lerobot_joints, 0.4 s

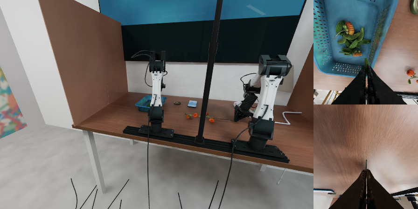R joints -9 109 63 -50 -18 74, 302 -245 21, -4 31 -95, -99 -11 1, 1. L joints 12 117 100 -75 -1 5, 373 332 125, -2 0 -100, 12 -99 -1, 7. Camera -597 77 459, 89 25 -38, 27 -96 0
{"right_j1.pos": -8.7, "right_j2.pos": 109.1, "right_j3.pos": 63.3, "right_j4.pos": -49.7, "right_j5.pos": -17.9, "right_j6.pos": 73.7, "right_grip.pos": 1, "left_j1.pos": 11.9, "left_j2.pos": 116.6, "left_j3.pos": 99.8, "left_j4.pos": -75.1, "left_j5.pos": -0.8, "left_j6.pos": 5.0, "left_grip.pos": 8}

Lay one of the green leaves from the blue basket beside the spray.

{"right_j1.pos": -8.7, "right_j2.pos": 109.1, "right_j3.pos": 63.3, "right_j4.pos": -49.7, "right_j5.pos": -17.9, "right_j6.pos": 73.7, "right_grip.pos": 0, "left_j1.pos": 9.6, "left_j2.pos": 112.1, "left_j3.pos": 93.0, "left_j4.pos": -72.5, "left_j5.pos": -0.5, "left_j6.pos": 2.7, "left_grip.pos": 3}
